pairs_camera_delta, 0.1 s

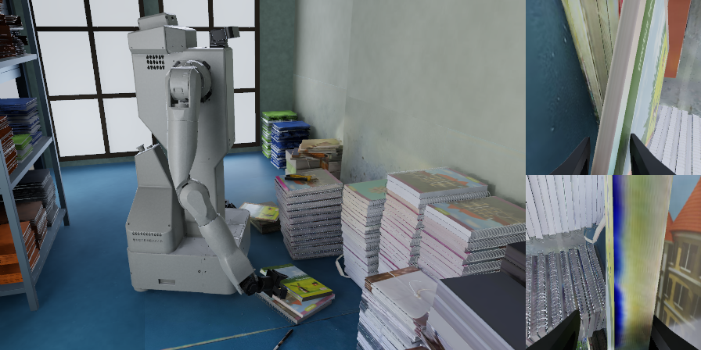R 95 475 1757, 75 12 65, -26 96 13, 49. L -156 241 2487, 88 37 29, 44 -87 -24, 30. Camera 1159, 0 -94 -34

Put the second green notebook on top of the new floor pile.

R: position x=-10 y=+12 z=+4 rotation rx=-2.2 ry=-1.4 rz=+2.4 grip=+31 | L: position x=+2 y=+1 z=+2 rotation rx=+0.0 ry=-0.3 rz=+0.5 grip=-30
